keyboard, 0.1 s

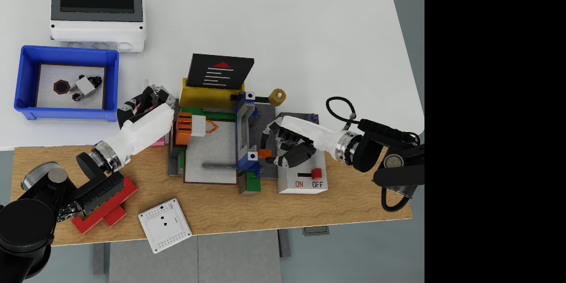R 219 658 187, -86 33 -38, -35 13 93, 16, tips -110 118 150, -123 161 166, -106 114 121, -122 112 104, -143 110 95. L -16 650 288, -9 62 78, 99 0 11, 9, tips 48 119 186, 51 165 196, 52 125 145, 71 129 131, 93 133 126. Camera 774, 16 94 30, 99 -17 0

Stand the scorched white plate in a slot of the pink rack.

R> x16 L> f2 x9
